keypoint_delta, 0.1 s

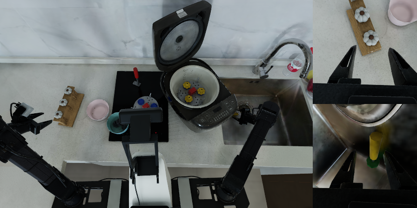R 503 1084 386, -44 72 54, -14 54 -83, 49. L -512 750 251, 37 70 61, 85 0 -52, 55. Camera 1116, -1 92 39, 100 1 0

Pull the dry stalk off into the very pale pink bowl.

R504489495501499504499503497 L504510505496499502504499498
